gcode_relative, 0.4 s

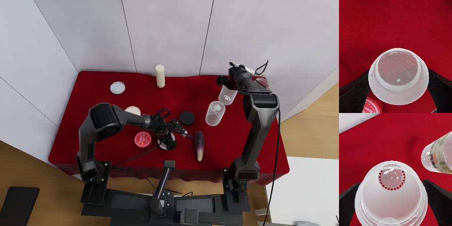R 470 -333 117, 34 -16 -93, -43 -90 0, 98. L 186 5 34, 10 -11 -99, -76 -66 0, 86. Camera -195 -33 976, 50 3 -87, 5 -100 0

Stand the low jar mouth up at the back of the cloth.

T1 G91 G1 X-13.4 Y6.2 Z58.4 A5.8 B0.3 C-1.6 S99.6
T2 G91 G1 X20.2 Y-4.4 Z50.2 A-8.4 B4.7 C7.2 S72.5
